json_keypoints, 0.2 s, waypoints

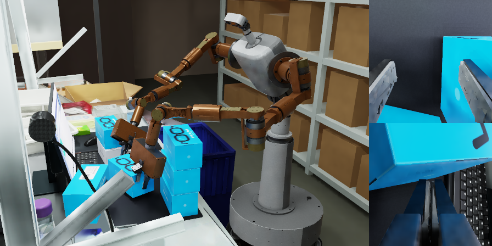R 724 183 578, 49 58 -65, 80 0 60, 0. L 700 433 579, 22 -11 -97, 31 -93 18, 39. Camera 979 1677 1279, -32 -88 -34, -94 34 0
{"right": {"points": [665.8, 113.3, 656.5, 716.2, 183.2, 572.5, 732.2, 183.3, 584.5]}, "left": {"points": [673.4, 445.9, 695.5, 709.3, 404.9, 584.6, 690.9, 460.3, 574.0]}}

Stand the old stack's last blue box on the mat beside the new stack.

{"right": {"points": [665.8, 113.2, 656.6, 716.1, 183.1, 572.3, 732.4, 183.2, 584.6]}, "left": {"points": [672.9, 446.1, 695.2, 709.8, 401.9, 585.7, 691.8, 457.9, 573.5]}}
